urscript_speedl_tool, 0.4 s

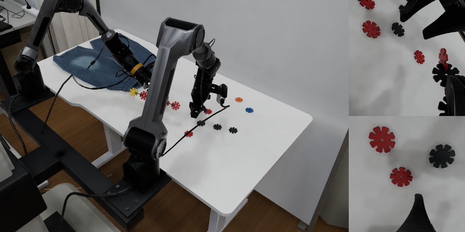R 79 728 876, -15 98 11, -16 8 -98, 49. L -39 682 892, 69 52 -50, -6 -65 -75, 2. Camera 794, 0 66 76, 100 0 0

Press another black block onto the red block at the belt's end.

speedl(in_tool([0.028, -0.004, 0.056, -0.09, 0.20, 0.03]), a=5) # right
rq_move(127) # right
speedl(in_tool([-0.009, 0.014, -0.001, -0.01, -0.05, 0.29]), a=5) # left
rq_move(255) # left
